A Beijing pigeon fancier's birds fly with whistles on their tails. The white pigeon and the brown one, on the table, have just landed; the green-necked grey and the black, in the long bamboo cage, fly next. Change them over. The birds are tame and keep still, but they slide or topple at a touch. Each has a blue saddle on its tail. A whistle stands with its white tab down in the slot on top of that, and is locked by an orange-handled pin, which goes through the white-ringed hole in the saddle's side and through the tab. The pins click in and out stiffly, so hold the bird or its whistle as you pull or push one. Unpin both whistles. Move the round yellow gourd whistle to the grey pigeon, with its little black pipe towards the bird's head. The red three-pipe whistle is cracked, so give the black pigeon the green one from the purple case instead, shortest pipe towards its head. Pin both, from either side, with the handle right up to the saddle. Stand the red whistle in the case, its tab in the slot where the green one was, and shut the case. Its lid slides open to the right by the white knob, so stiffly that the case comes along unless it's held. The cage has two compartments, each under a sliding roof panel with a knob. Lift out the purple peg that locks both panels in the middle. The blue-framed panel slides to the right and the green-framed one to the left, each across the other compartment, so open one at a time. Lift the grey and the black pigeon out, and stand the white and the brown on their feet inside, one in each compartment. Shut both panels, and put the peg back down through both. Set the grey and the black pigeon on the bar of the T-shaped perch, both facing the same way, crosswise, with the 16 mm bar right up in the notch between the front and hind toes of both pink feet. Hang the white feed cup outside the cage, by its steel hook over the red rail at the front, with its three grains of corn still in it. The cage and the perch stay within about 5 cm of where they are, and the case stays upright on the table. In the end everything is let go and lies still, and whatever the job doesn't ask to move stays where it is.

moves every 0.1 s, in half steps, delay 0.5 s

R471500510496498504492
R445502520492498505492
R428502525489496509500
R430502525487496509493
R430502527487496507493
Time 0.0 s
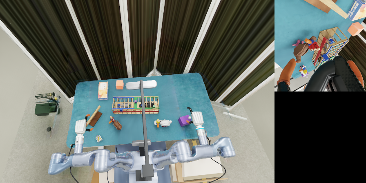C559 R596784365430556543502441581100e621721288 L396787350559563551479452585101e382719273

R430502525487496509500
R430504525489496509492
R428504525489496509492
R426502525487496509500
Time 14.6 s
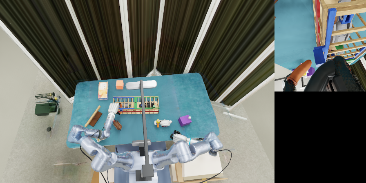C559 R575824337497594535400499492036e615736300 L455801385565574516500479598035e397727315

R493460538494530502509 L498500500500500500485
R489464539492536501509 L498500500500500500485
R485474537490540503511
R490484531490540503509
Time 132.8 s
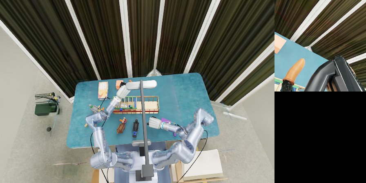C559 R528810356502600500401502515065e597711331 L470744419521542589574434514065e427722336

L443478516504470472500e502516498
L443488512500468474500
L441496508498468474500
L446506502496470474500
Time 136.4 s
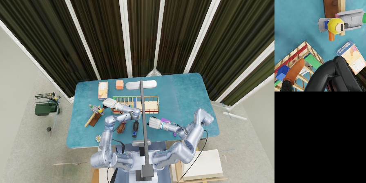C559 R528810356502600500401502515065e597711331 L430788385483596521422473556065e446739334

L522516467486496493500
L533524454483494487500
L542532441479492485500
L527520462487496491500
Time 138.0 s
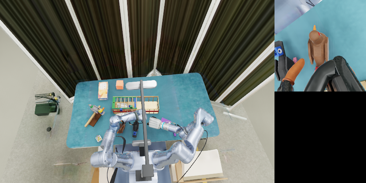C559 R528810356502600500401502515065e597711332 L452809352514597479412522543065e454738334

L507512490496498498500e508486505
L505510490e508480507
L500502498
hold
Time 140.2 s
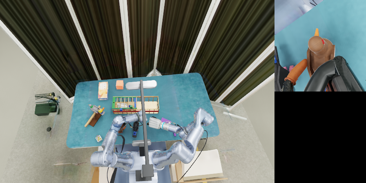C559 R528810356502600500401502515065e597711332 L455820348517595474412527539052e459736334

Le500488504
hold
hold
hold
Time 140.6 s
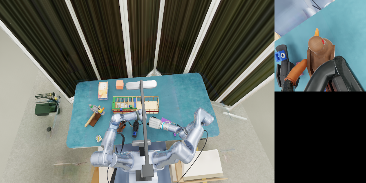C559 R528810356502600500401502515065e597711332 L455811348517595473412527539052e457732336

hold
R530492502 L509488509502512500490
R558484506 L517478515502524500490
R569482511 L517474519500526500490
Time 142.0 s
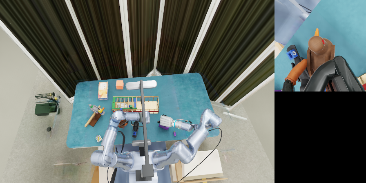C559 R551804357502600499401502515065e602700324 L461802354508595470430527566052e461720337

R522492501 L529480520500540500490
R516492501 L531484520502540500490
R508494499 L531484518502540500490
R502496500 L529484518502538500490
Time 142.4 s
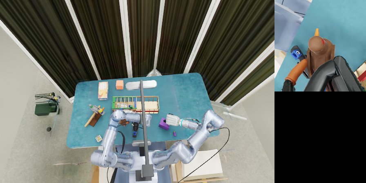C559 R563800359502600500401502515065e603697322 L466798358501595469446527580052e461716337

L529488516500538500490
L531490516500540500490
L531492514502540498490
L529492514502540498490
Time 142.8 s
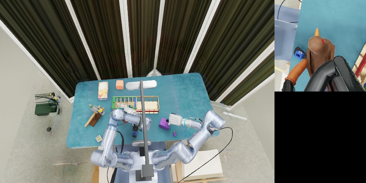C559 R567799359502600500401502515065e604697321 L472795362492595470471527592052e462710337

L529494512500540500490
L531496512500538500490
L531498510500538500490
L529498510502540498490
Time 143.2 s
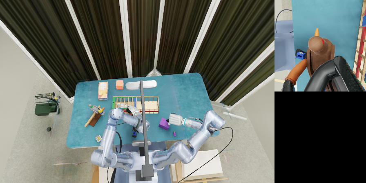C559 R568799359502600500401502515065e604697321 L478792364484595473497527596052e460706337

L529498510502540498490
L529500510500540500490
L532502508500538500490
L532502508500538498490
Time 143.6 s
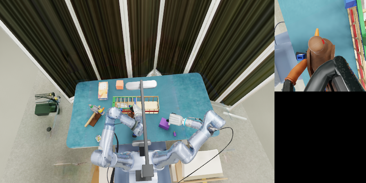C559 R567799359502600500401502515065e604697321 L484792367477595479524527593052e456704337

L532502506500540498490
L530502506502540500490
L530506504502538500490
L532508504500538498490
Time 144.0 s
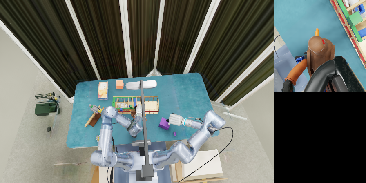C559 R568799359502600500401502515065e604697321 L490792368472595486549527583052e451702338

L532508504500540498490
L530508506500540498490
L530512504502538500490
L530512502502538500490
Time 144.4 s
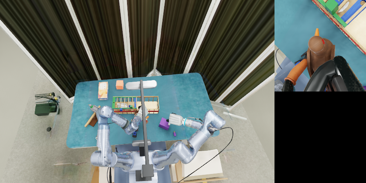C559 R568799359502600500401502515066e604697321 L496793369469595494570527566052e444701338

L532518498500540500490
L532520498500540500490
L530526496500538498490
L533532488500540498490
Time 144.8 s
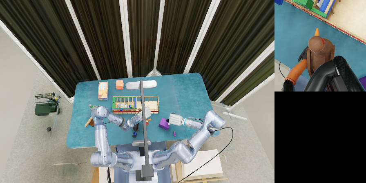C559 R568799359502600500401502515066e604697321 L502795369469595503586526544052e437701337

L533540484500540500490
L535542482500540500490
L535546480498540500490
L533544482498536498490
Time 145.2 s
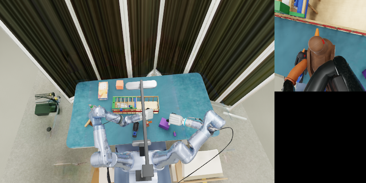C559 R568799359502600500401502515066e604697321 L508799369471595512595526519052e433704337

L523528488500522498490
L513526491500512500490
L508528497500508500490
L506530496
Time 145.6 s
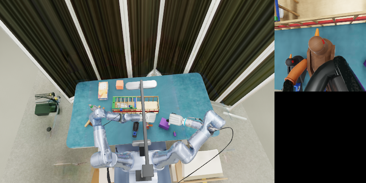C559 R568799359502600500401502515066e604697321 L515806367475595520596527492052e432712338

L506524496500504498490
L506518496
L504516498
L506514496500504500490
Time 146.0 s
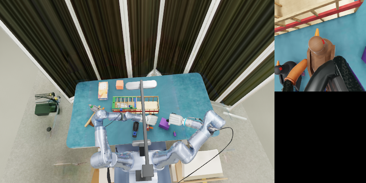C559 R568799359502600500401502515066e604697321 L518813365479595523594526478052e433719338

L506512498
L504512498
L504510498
L504506498500502500523
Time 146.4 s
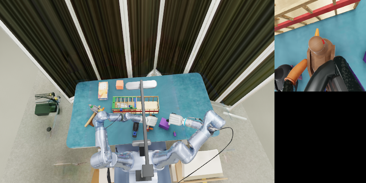C559 R568799359502600500401502515066e604697321 L519817365479595523594526476052e433724337

L504502498500502500523
L502500500500502500519
L502500498500502500506
hold
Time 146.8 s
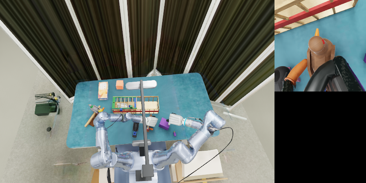C559 R568799359502600500401502515066e604697321 L519820364479595523593526475052e434726337

hold
hold
hold
hold
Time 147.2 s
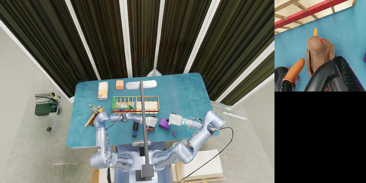C559 R568799359502600500401502515066e604697321 L519820364480595523593526474065e434726337

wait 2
L500470500
L500440500500498498500
L500450506
L506470504492486493506
L516476499481474489506
L520482501479468487508
L520490503479468487507
L520498497477468486508
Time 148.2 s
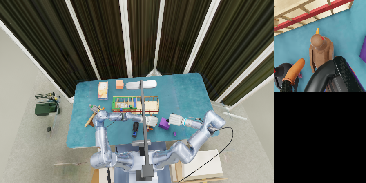C559 R568799359502600500401502515066e604697321 L520814364480595524593526474065e434722338

L522498495477468486507
L522498495479468485508
L522498495479468485507
R494504496492510503462 L522498495477468486508
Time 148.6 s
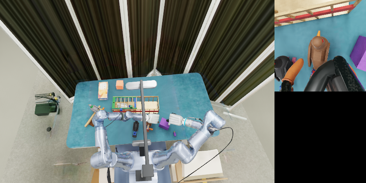C559 R568799359502600500401502515066e604697321 L523809364485598509598516488070e433721338

R486508493483520507462 L522498495477468486507
R486510493480524507482 L522498495477468484508
R488510495480524505500 L522498495477468484507
R488510495482524505500 L522498495477468486505e509528493
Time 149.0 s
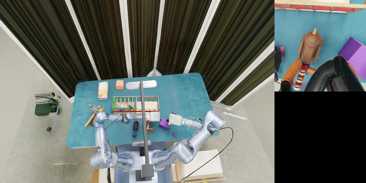C559 R568799359502600500401502515066e604697321 L527809364495600492599506509077e432726337

R486510495482524507500 L522498493477468486500e513528493
R490516495486518505500 L522498497481468487500
R496524500492510501500 L522498497479468487500
R498526498494506500500 L522498495479468487500
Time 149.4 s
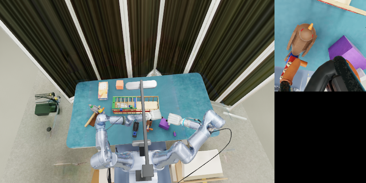C559 R564800357496599489404499528029e603696321 L532808364508597477595499531084e433733335

R500522498 L522498495477468484500
R500514498 L524498494477470484500
R502512498498502500500 L522498497479470487500e523524490
R502508500 L522498497479468487500e526518494
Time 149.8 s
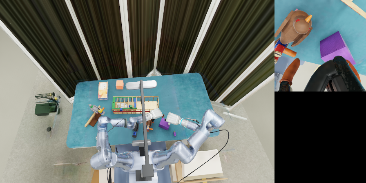C559 R562802356489597479409499541029e603696322 L536807363524591466585496552085e434740333

R502504500 L520498499481468487500
L522498497479468487500
L522500497479468487500e532510494
L514512499485480491500e524498504
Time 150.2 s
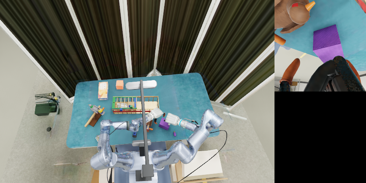C559 R561806356488597477410499543029e603699323 L541807363542581460571498570085e438747330

L504522500496492498500
L500524500498494500500
L502520496496496500500e510490507
L502516500496496498500e509480515
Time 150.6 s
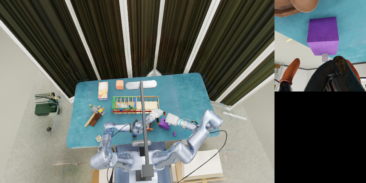C559 R561806356488597477410499543029e603699323 L546806362559570460553503585085e443752328

L498514506
L498514504500498500500
L502514500498496500500
L502512498e511484511
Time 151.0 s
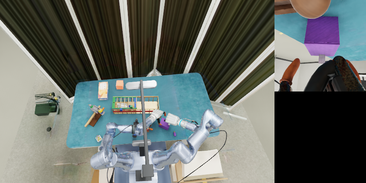C559 R562806356488597477410499544029e603699323 L547809362565566461547506588085e446753327

L500504500e507480513
L494502506
L496502504
hold
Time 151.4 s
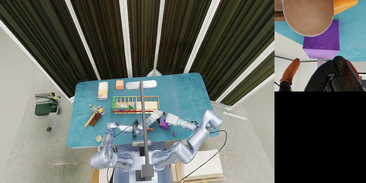C559 R562806356488597477410500544029e603699323 L548812362566565462545506589085e447751328

hold
hold
R500518500 L498516502
R498534500 L498532502
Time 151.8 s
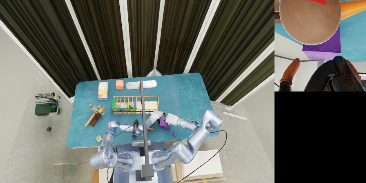C559 R562806356488597477410500544029e603700323 L548813362566565462545507589085e449749329

R498526498 L498542498
R498510498 L500540496e514500499
R500510500 L500534496e518490505
R498518500 L500526500
R498514500500502502471 L498512504502500502460
R498504500500502502471 L502504498500500500460
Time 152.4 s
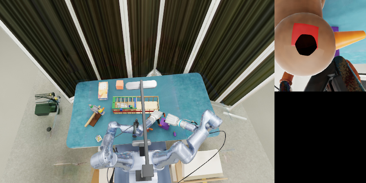C559 R562810356489597477410500544029e603703324 L548817363566565462544507589085e449751328

R500500500500500502488 L502500498500500500460
R498500500500500502488 L502500498498500500460
R498500500500500500488 L502500498498500500460
hold
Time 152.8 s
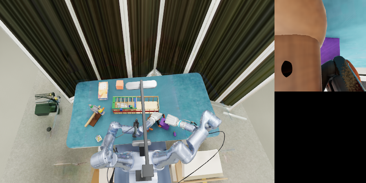C559 R562813356489597477410500544022e604705324 L547823363566565462544507589077e451751328

R502500496
R507500492
R521500485
R533500482 Le509480513
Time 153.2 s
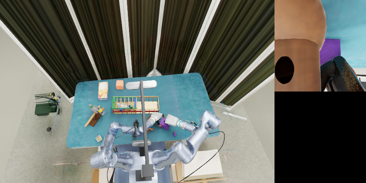C559 R562813356488597477410500544015e604706324 L547823363566565463544507589069e452751328

R546500477 Le511476515
R552500475 L494500506
R550500477 L494500506
R541500483 L496500504
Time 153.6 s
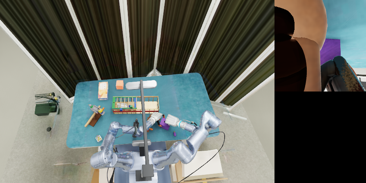C559 R563813356488596477410499544015e604706324 L548823362566565462544507589069e452750328

R535500486 L496500504
R523500491 L496500504e509480509
R518500493 L496500504e511478511
R518500493 L498500504
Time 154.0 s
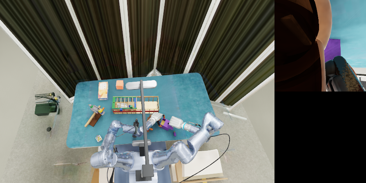C559 R571813351488596476410499544015e607706321 L548823362566564461544508589069e454748330

R521500491 L498502504
R518500493 L496502502
R517500493 L496502502
R515500493 L496502502e510484507
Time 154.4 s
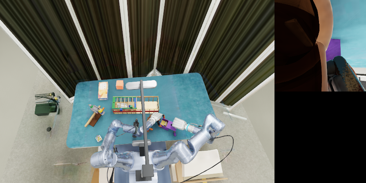C559 R576813349488596476410499544015e608707319 L548823362566564462544508589069e454746330

R515500493 L498502502e512482507
R510500497 L498500504
R506500500500500500527 L496500504
R504500500500500500527 L496500504
